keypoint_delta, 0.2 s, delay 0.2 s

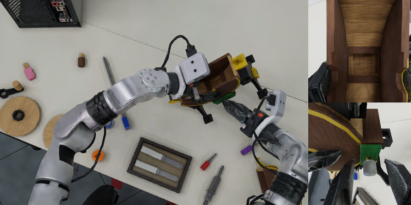R 180 782 246, -61 37 70, 60 79 11, 35. L 137 751 291, 88 43 20, 25 -6 -97, 62. Camera 942, 0 95 30, 100 0 0

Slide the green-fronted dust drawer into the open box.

R521488476497496498502504499 L500500501489504538509498461
